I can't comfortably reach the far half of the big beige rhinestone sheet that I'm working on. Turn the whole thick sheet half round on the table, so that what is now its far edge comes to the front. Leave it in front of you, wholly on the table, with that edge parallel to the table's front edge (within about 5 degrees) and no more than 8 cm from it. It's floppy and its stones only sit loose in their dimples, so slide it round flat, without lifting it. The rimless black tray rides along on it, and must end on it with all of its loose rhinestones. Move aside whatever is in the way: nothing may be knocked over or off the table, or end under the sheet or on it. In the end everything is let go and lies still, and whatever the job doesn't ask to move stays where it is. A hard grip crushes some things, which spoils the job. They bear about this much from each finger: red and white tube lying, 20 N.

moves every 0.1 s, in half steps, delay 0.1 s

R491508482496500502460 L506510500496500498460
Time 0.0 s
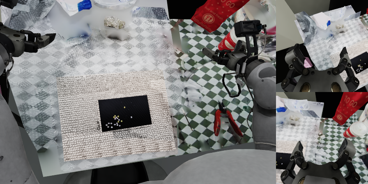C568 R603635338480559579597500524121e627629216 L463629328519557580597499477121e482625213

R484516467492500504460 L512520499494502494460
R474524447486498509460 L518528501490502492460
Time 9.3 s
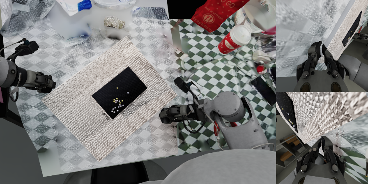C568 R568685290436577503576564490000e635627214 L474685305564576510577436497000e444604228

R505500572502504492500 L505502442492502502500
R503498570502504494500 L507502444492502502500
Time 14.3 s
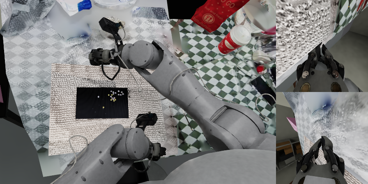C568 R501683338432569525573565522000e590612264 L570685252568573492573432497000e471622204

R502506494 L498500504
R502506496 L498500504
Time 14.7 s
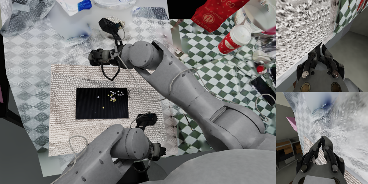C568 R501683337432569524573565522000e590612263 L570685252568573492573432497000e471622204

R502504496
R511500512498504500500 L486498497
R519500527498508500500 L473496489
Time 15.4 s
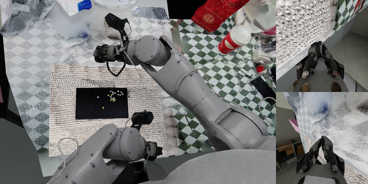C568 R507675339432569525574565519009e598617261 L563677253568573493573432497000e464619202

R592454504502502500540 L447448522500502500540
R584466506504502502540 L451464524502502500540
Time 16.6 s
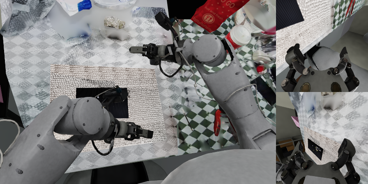C568 R544663336432569525574565520120e625623252 L538663265568573493573432497120e451611205

R552486506 L467490514e473480513
R562480501 L459484514e465472516
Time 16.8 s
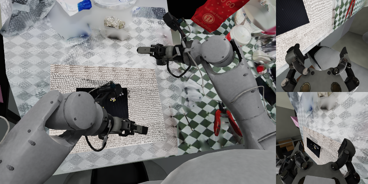C568 R549662335432569525574565520120e629623250 L534661267568573492573431497120e448609206

R580478506 L445482523
R552484506 L466490512
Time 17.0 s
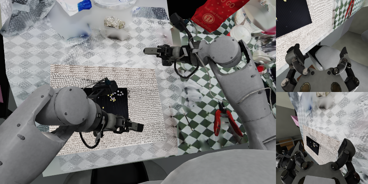C568 R557660335432569525574565520120e633623249 L529659270568573493573432497120e445607207

R552482506 L468488511
R560476501 L460480512
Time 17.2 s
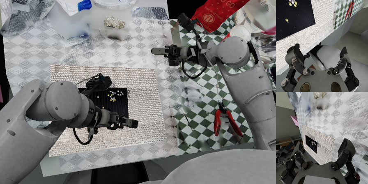C568 R560659335432569525573565520120e636622248 L526658271568573492573432497120e443605208

R578472506 L447476520e463462514
R552480506 L466486512e467466514
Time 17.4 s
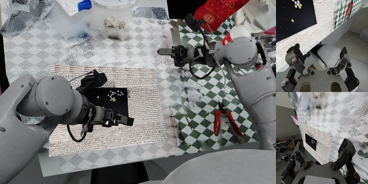C568 R568657335432569525574565520120e639622247 L521655273568573493573431497120e441603209

R548476506 L466486508
R550470502 L468478503
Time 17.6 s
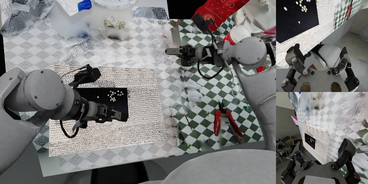C568 R571656334433569525574565519120e642621246 L518654274568573493573432497120e438600210

R556468507 L464476510
R546474506 L472482507e476468509
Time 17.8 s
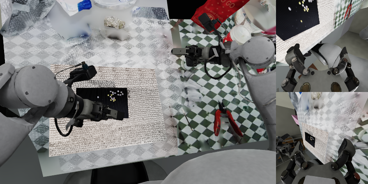C568 R577653334432569525574565519120e645620245 L514651276568573493573432497120e436597210

R532482507 L482488503e476468509
R536470506e538478500 L476484501
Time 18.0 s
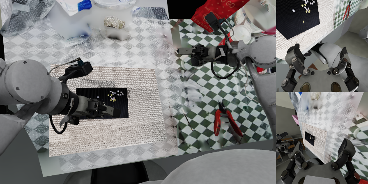C568 R580652334433569525574565519120e647619244 L512650277568573493573432497120e434594211

R546458504e548470502 L470474499
R538468508 L478482501
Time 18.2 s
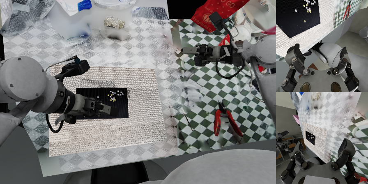C568 R582649334432569525573565519120e650617244 L510648277568573493573432497120e433593211

R518484507 L494496496e492486500
R504492506 L504502492e494490502
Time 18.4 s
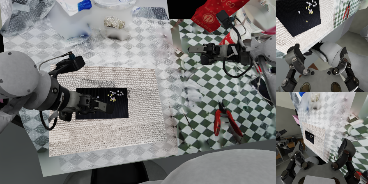C568 R585647334433569525574565519120e653615244 L508646278568573493573432497120e432590211

R502492506 L502502494
R502494506 L502500494
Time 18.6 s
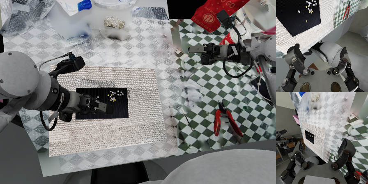C568 R585647334433569525574565519120e653615244 L508646278568573493573432497120e431590212

R502494506 L502500494
R502494506 L502500494
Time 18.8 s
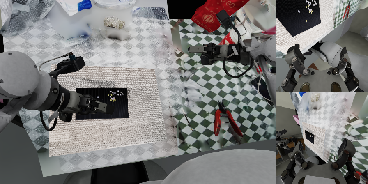C568 R585647334433569525574565519120e653615244 L508646277568573493573432497120e431590212

R502494504 L502502496
R500496502
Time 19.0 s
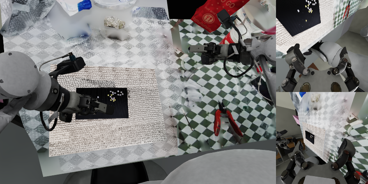C568 R586647334433569526574565519120e653615244 L508646277568573492573432497120e431590212

hold
hold
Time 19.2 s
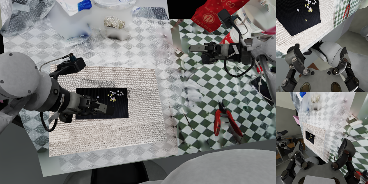C568 R586646335433569526574564520120e653615244 L508646277568573492573432497120e431590212

hold
hold
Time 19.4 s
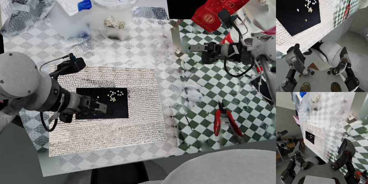C568 R586646335433569526574565520120e653615244 L508646277568573492573432497120e431590212

hold
hold
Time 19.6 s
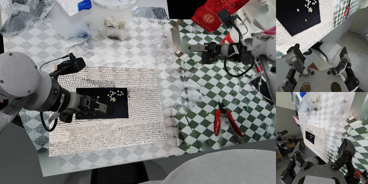C568 R586646335433569526574565520120e653615244 L508646277568573492573432497120e431590212

hold
hold
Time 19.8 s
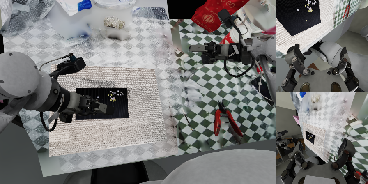C568 R586646335433569526574565520120e653615244 L508646277568573492573432497120e431590212

hold
hold
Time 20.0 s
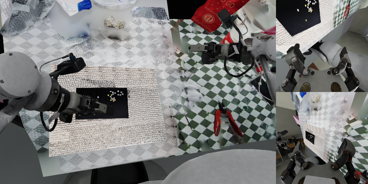C568 R586646335433569526574565520120e653615244 L508646277568573492573432497120e431590212

hold
hold
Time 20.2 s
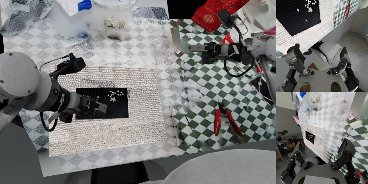C568 R586646335433569526574565520120e653615244 L508646277568573492573432497120e431590212

done
